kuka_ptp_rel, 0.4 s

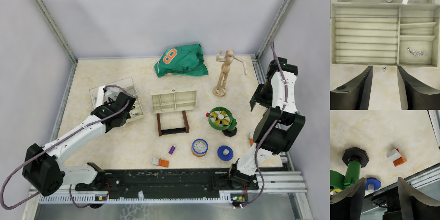R joints -21 99 91 -77 6 12, 279 -424 155, 4 -12 -99, -55 -83 8, 47. L joints -35 71 52 -38 -40 -45, 286 214 141, 70 28 -65, 36 -93 -1, 35. Camera -165 -23 952, 50 2 -87, 0 -100 -3

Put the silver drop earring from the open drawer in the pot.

R: PTP_REL {A1 1.51, A2 7.54, A3 -4.46, A4 -0.15, A5 1.43, A6 -18.87}
R: GRIP(47.9)
L: GRIP(36.1)
